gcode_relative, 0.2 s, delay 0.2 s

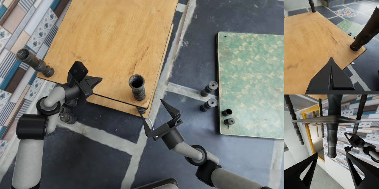R 526 -212 438, 96 28 0, -28 96 -1, 79. L 680 -64 429, 33 -78 -53, -92 -38 -1, 0. Base. Camera 425 -172 982, 28 -4 -96, -28 -96 -4

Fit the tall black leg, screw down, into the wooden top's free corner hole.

T1 G91 G1 X0.1 Y0.0 Z0.5 A0.0 B-0.2 C0.0 S80.1
T2 G91 G1 X-1.2 Y-1.0 Z-1.1 A0.0 B0.3 C-0.2 S0.0
